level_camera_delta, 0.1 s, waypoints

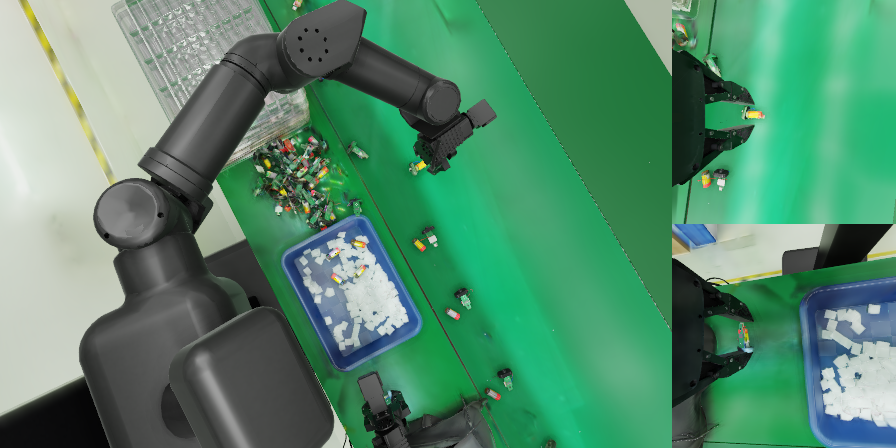R 120 1027 -359, 1 100 0, 93 0 38, 56. L 226 979 240, 7 100 5, 58 0 -81, 41. Camera 1047, 0 100 8, 100 0 0

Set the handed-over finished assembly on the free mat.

R500490500500500500522 L500525500499500500501
